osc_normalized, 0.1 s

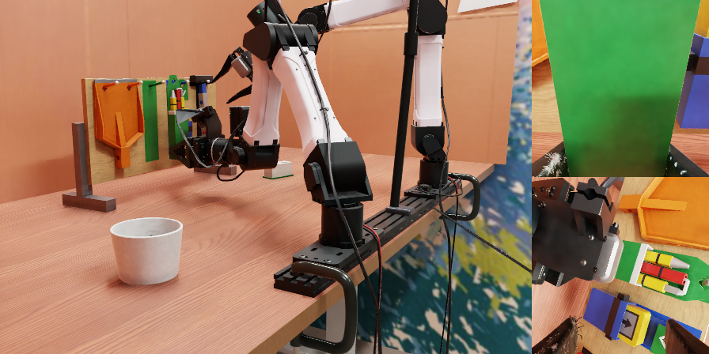R 419 -17 245, 65 45 -61, 52 31 79, 54. L 500 38 108, 100 4 -3, 4 -100 0, 48. Camera -320 965 277, 53 -83 -19, -84 -54 0

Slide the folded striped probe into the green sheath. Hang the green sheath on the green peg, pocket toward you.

[0.001, -0.002, -0.007, 0.000, 0.000, 0.000, -0.10, 0.012, 0.002, -0.001, 0.000, 0.000, 0.000, 0.27]
